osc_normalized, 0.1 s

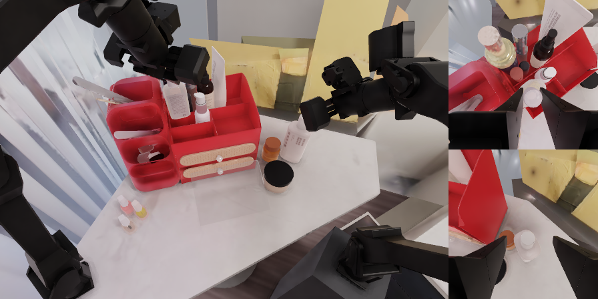R 306 -248 211, 63 32 -71, 45 -90 -1, 58. L 312 80 300, 41 -18 -90, -41 -91 0, 17. Camera -101 -10 571, 63 -3 -78, -5 -100 0

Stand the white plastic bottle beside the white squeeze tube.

[0.015, 0.003, -0.053, 0.000, 0.000, 0.000, -0.05, 0.011, -0.007, -0.054, 0.002, 0.021, 0.002, 0.96]
